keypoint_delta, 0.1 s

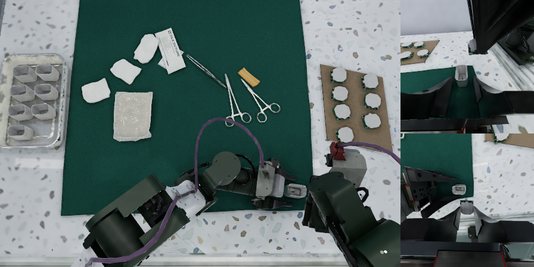R 230 740 28, 4 89 46, 99 0 -10, 34. L 191 814 64, 98 9 -17, -17 -1 -99, 53. Camera 843, -2 97 24, 100 2 0

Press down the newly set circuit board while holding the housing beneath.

R498499500517497508495497507 L498499503499498496500498505
